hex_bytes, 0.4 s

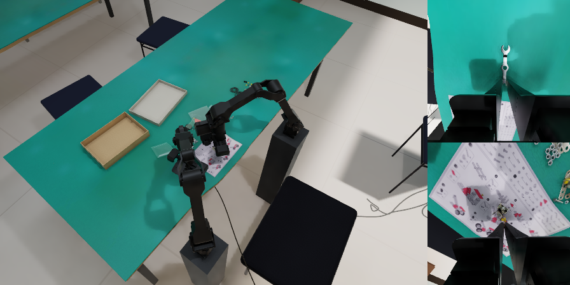R 22 1120 760, 3 100 0, -19 0 98, 0. L -121 1140 640, 1 100 -2, -86 1 51, 6. Camera 1156, 0 82 57, 100 1 0

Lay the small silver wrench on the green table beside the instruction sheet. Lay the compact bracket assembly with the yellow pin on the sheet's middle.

8118098E2800800800FFD7FD7FF7FA7FA7EF807FDE
